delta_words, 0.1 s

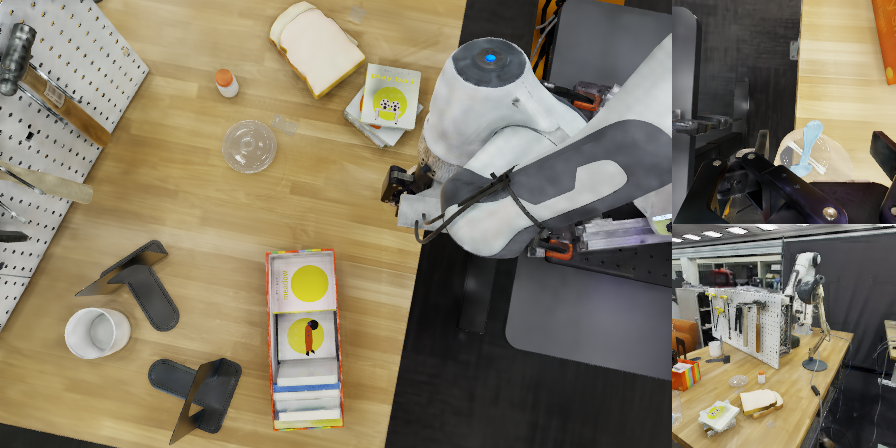R 133 918 132, -4 95 -32, -99 1 15, 87. Camera 1063, 0 99 13, 100 0 0

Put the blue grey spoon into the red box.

R right 2 down 9 near 1 tipaway 1 open 1
